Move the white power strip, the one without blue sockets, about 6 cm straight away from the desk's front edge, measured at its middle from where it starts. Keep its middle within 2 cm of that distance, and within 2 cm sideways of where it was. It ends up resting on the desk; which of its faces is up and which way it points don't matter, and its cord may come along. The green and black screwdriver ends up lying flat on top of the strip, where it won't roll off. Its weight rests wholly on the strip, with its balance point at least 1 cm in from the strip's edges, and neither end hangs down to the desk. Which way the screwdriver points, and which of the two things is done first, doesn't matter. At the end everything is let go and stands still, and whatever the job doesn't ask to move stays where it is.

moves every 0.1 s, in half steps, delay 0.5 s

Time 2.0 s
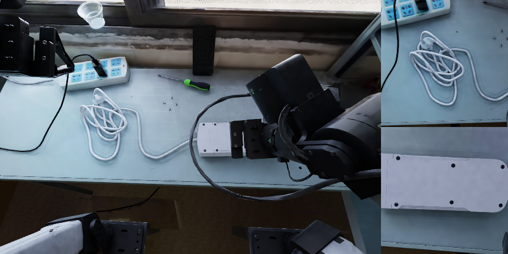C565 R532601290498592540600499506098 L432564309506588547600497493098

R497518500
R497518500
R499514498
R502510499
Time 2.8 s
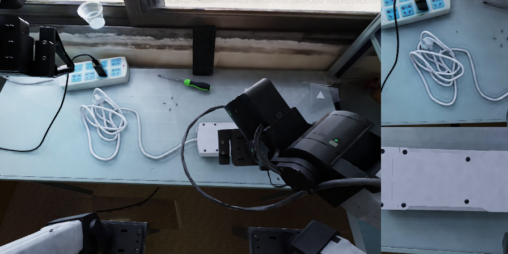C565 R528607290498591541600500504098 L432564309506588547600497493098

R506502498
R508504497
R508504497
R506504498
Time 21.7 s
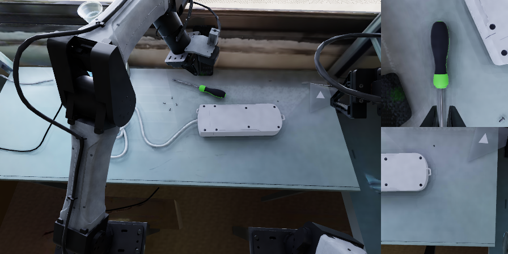C565 R573575297500591541600500500098 L502615350543589484459504409010

L500484503
L500484503
L500484503
L500484503
L500484503
L500484503
L500484503
L500484503
L500484503
L500484503
L500484503
L500484503
L500486503
L500486503
L500486503
L514502499504500499521
L529518496504498499521
L545538490504498499535
L554542493506496498524
L551532502510494497512
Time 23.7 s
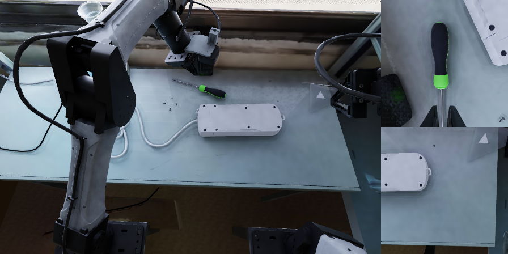C565 R573575297500591541600500500098 L502614350544589484458504409010

L542522514514494495500
L533520518514492495500
L526520518512494496500
L520516517510494497500
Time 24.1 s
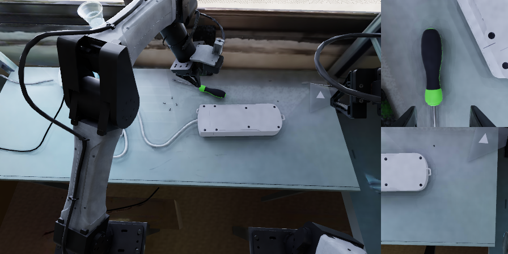C565 R573575297500591541600500500098 L507624346542588479457499410054

L519514516510496497500
L514518512507496500500
L510520507506496501500
L508520507506496501500
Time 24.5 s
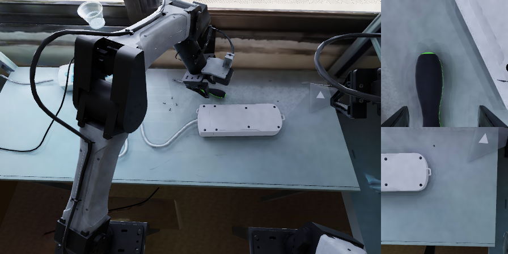C565 R573575297500591541600500500098 L513630345543588481458501409054

L506524505
L505522506
L506520508
L503520508
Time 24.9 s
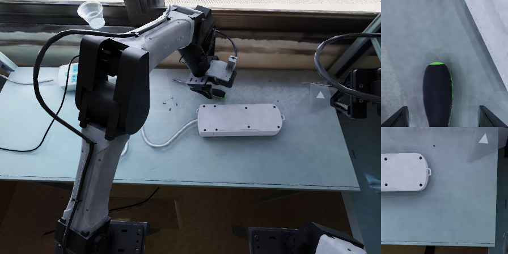C565 R573575297500591541600500500098 L516632346545588484458505409054

L501520504
L499516506
L498512504
L496510505
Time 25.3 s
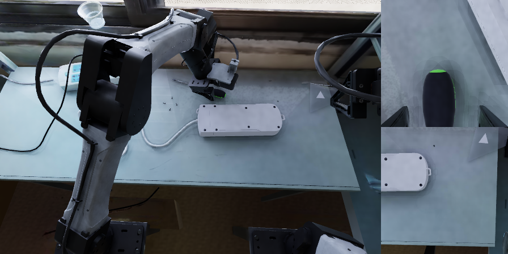C565 R573575297500591541600500500098 L517634346545588485458506409054

L496510505
L496510505
L496510505
L498510504
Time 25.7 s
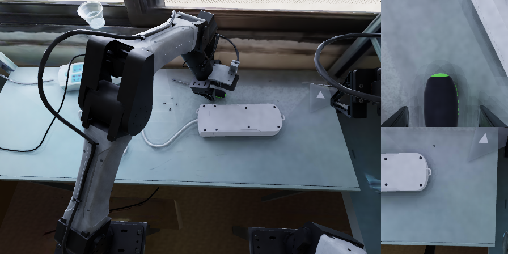C565 R573575297500591541600500500098 L518635346545588485459506409054

L496510505
L496508505
L496508505
L496510505
L496510505
L496508505
L496508505
L496508505
L496508505
L496508505
L496508505
L497508502
L496508501
L496506501
L497504500
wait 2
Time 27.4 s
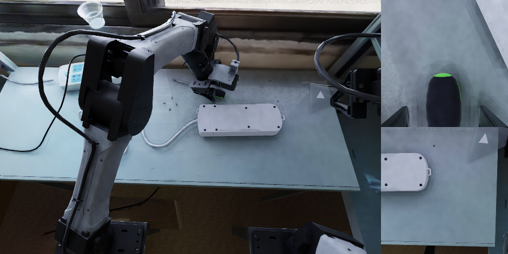C565 R573575297500591541600500500098 L518636346545588486459507409054

L498502501500500503493
L498502501500500503493
L498502501501500502486
L498500501501500502486
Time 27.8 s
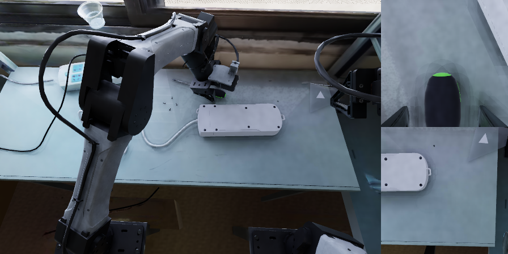C565 R573575297500591541600500500098 L518636346545588486460506409054

L498500504501500502486
L498500501501500502486
L498500501501500502486
L498500501501500502486
L498500501501500502486
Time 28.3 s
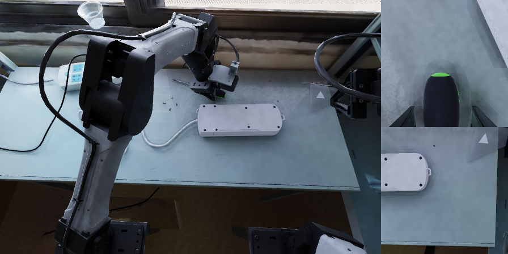C565 R573575297500591541600500500098 L518636346545588486460506409036

L498500501501500502493
L498500501501500502493
L498478501501500502493
L498458501
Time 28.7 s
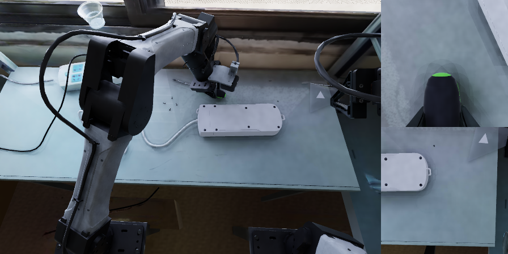C565 R573575297500591541600500500098 L518636346545588486460506409025

L498424501
L501392504
L512376493500496497490
L519376476496492498490
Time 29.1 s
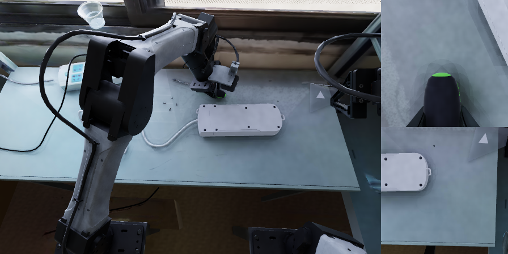C565 R573575297500591541600500500098 L518636346544588486460506409025

L534408448490488500490
L549424432490486500490
L547436439494486499490
L549442442498482497490
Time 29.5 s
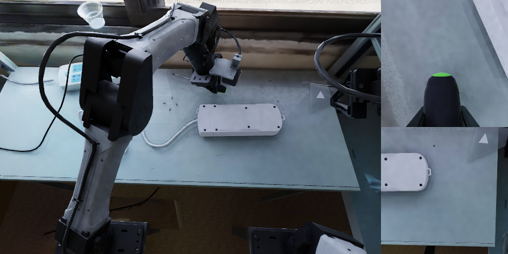C565 R573575297500591541600500500098 L518626348544589488460507409025

L553448451501480494490
L547452463504480495490
L555456467505478494490
L562456462504478492490
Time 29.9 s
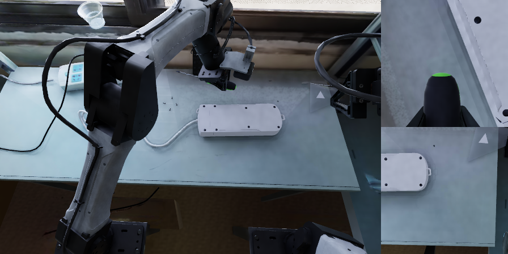C565 R573575297500591541600500500098 L525621339541590483463499407025

L554456468506480491490
L553458471506482491490
L553462474507480490490
L549474479507482490490
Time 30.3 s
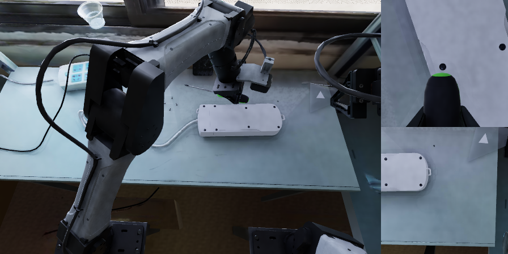C565 R573575297500591541600500500098 L532621329539590482470494405025

L541482485507484490490
L535476497508488487490
L524476509509492486490
L517474517511494485490
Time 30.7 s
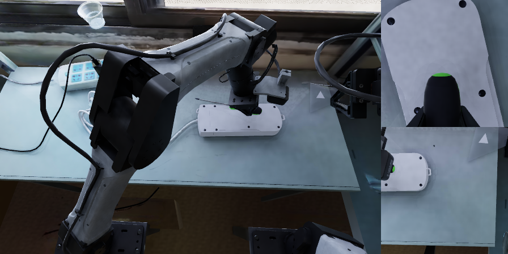C565 R573575297500591541600500500098 L540624321539591483478491403025

L512482513509496489490
L509488513509498491490
L508494511507498492490
L505498511507498492490
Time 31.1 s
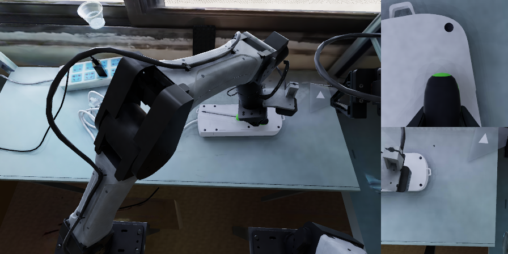C565 R573575297500591541600500500098 L544628316539591484483490402025

L501504509506498495490
L500510507
L499512508
L498512507
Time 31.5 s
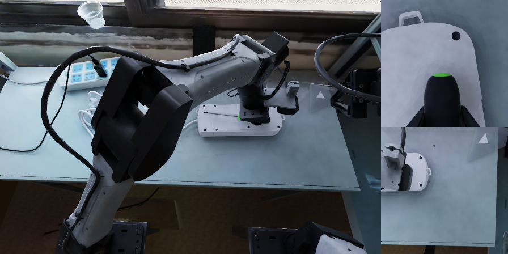C565 R573575297500591541600500500098 L545628317542590486483493402025

L494510505
L492510503
L492512503
L492512503
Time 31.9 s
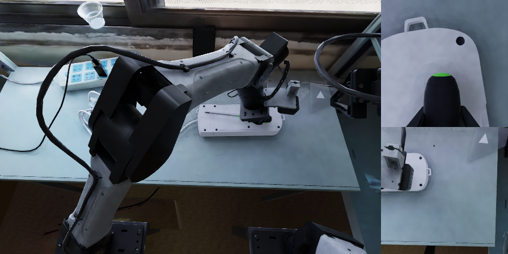C565 R573575297500591541600500500098 L546628318545589488483495401025

L492510503
L492510503
L492510503
L492508503500498503514
L492504503
L492504503500500503520
L495500504500500500510
L495500504501500502506
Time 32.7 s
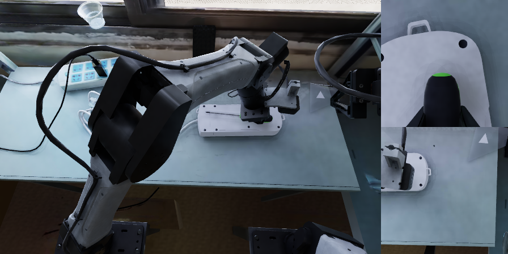C565 R573575297500591541600500500098 L546628318545588489483496401025

L495502504
L495502504
L495502504
L488488504501500502508
